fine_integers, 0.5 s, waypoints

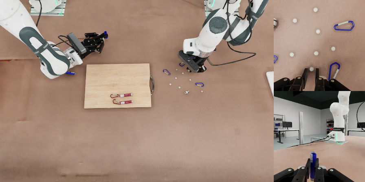R 256 -147 86, -63 77 1, 77 63 -1, 13. L 406 304 15, 6 -8 -100, -77 -64 0, 20. Camera 872 23 1030, -32 0 -95, -1 100 0
25559,-14651,8634,-6938,-14490,-6860,1274,40558,30409,1502,27980,-13203,1344,2021

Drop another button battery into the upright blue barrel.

25559,-14641,8631,-6934,-14486,-6860,0,40856,30216,1129,27991,-13211,1364,1963
